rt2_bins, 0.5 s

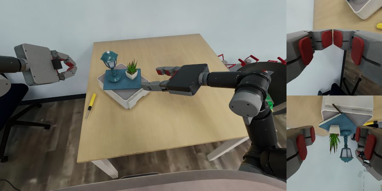R 562 -106 184, 63 57 -53, -69 72 -5, 106. L 687 294 194, 72 -24 -65, -68 -10 -72, 6. Base. Head -7 52. Camera 77 -9 672, 61 -7 -79, -12 -99 0

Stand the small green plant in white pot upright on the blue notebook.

0 119 123 131 128 128 129 0 128 128 128 128 128 128 240 128 128 128 128 128
